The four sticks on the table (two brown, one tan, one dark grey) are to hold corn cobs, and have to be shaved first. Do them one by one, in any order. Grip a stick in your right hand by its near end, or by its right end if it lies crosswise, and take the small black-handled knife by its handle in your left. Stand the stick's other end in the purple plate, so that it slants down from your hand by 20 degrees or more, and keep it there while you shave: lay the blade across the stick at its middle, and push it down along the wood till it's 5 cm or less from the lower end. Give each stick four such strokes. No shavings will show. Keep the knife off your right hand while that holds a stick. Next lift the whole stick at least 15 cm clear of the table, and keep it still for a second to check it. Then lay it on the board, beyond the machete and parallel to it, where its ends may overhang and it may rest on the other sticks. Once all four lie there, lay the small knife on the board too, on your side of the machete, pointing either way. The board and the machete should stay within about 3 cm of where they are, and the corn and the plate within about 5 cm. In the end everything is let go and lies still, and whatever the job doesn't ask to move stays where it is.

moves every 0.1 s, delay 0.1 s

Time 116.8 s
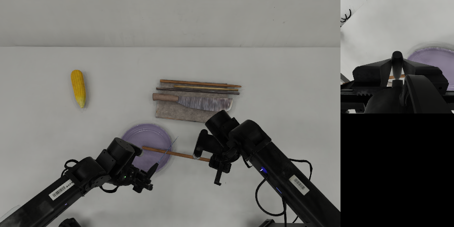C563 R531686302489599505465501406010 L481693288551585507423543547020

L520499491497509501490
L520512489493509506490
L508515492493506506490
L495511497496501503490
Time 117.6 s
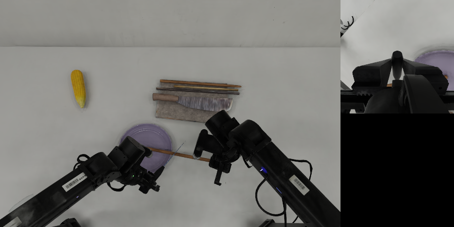C563 R531686302489599505465501406010 L482697288547588500422541547020

L471518507494489504490
L476516504495491504490
L476515505494490503490
L471518508493487504490
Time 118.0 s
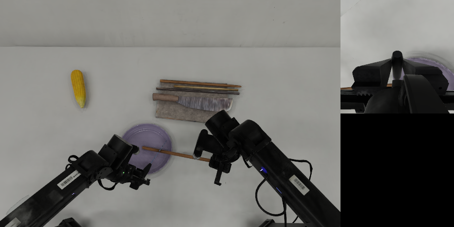C563 R531686302489599505465501406010 L473702291543590501415540534020

L477515506494490503490
L487503502498495501490
L492495501501497499490
L506487495504503497490
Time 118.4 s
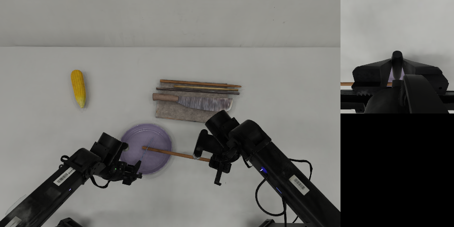C563 R531686302489599505465501406010 L466705294541591503411539523020

L520483488505510496490
L520486489503510497490
L521485490503510497490
L525482489503512496490
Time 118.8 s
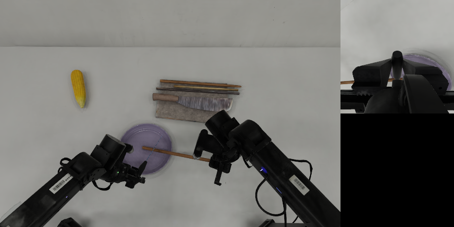C563 R531686302489599505465501406010 L472699291545589505415541534020

L521485490503510497490
L522485490502509497490
L526483490502510497490
L524484492502509497490
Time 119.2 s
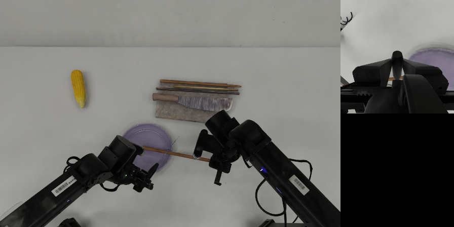C563 R531686302489599505465501406010 L481693288550587504423542548020

L520500491497509502490
L519512490493509506490
L507515492493505505490
L495510496496500503490
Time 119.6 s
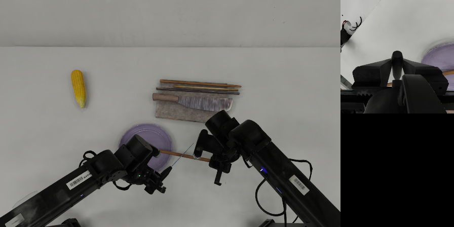C563 R531686302489599505465501406010 L489692286548588497427542555020

L480513502496494503490
L470519506494491505490
L473517505494492505490
L474516504494491504490
